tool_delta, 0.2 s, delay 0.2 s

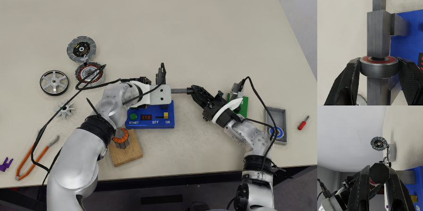R 98 583 383, -67 0 74, 0 100 0, 19. L -27 583 379, 34 77 55, 2 58 -82, 42. Camera 687, 0 87 50, 100 0 0

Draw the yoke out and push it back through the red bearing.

R491500508500499500496 L500500500500500500458
